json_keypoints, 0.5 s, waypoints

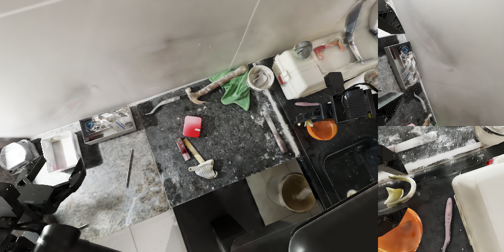R 252 -421 63, 5 3 -100, -28 -96 -5, 60. L 380 436 283, 76 -33 -57, -39 -92 0, 103. Camera 216 131 894, 20 -10 -97, -34 -94 2
{"right": {"points": [245.7, -424.9, 182.4, 263.3, -382.6, 64.5, 241.0, -459.5, 60.8]}, "left": {"points": [289.0, 475.5, 350.5, 355.6, 379.7, 282.9, 404.1, 492.7, 282.4]}}

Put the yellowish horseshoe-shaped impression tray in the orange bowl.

{"right": {"points": [199.5, -497.5, 181.8, 205.9, -478.7, 61.9, 192.8, -515.4, 61.7]}}
